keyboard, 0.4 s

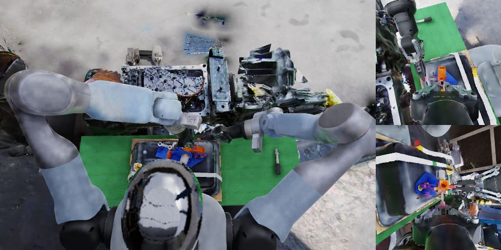R 66 1070 390, -88 48 2, -47 -87 15, 12. L 34 1044 345, 30 95 -9, -30 1 -95, 8. Camera 1726, 1 92 38, 100 -1 0

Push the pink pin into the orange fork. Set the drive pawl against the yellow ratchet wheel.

R> x12 L> d1 f2 x8
